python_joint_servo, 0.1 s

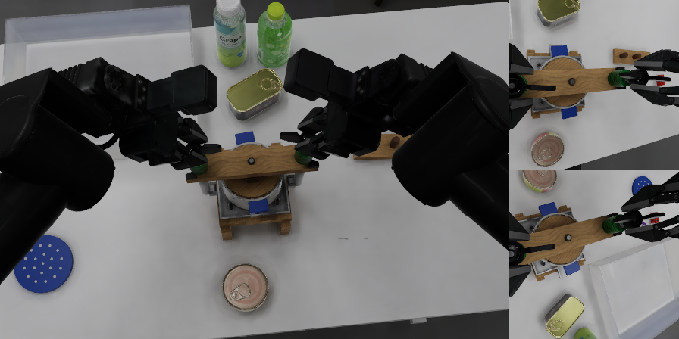R joints -63 -33 58 -93 -12 59 64, 537 -71 255, 10 51 -86, 98 -19 0, 25. L joints -58 32 -54 -90 -1 44 -78, 526 88 251, -1 -51 -86, -100 2 0, 25. Camera 217 14 1034, 33 -1 -94, -3 -100 0
right.servo_j([-1.091, -0.578, 1.014, -1.624, -0.205, 1.024, 1.114])
right.gripper.move(0.025)
left.servo_j([-1.013, 0.563, -0.937, -1.568, -0.011, 0.763, -1.368])
left.gripper.move(0.025)

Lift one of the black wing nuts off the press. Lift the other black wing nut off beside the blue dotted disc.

right.servo_j([-1.122, -0.584, 1.007, -1.648, -0.210, 1.059, 1.138])
right.gripper.move(0.009)
left.servo_j([-1.040, 0.568, -0.930, -1.592, -0.009, 0.796, -1.399])
left.gripper.move(0.010)
